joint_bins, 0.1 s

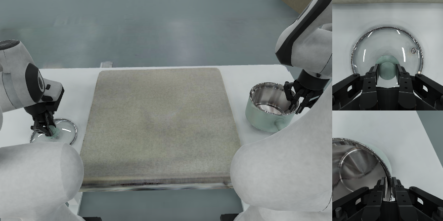R joints -2 -4 -27 -154 0 149 -44, 360 -444 122, 0 4 -100, -51 -86 -3, 12. L joints 10 6 9 -159 -3 165 67, 355 379 48, -1 0 -100, -100 0 1, 30. Camera -195 -14 722, 68 -1 -74, -2 -100 -1

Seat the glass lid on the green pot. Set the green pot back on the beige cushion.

129 121 132 127 125 122 136 0 128 128 128 128 128 128 128 0
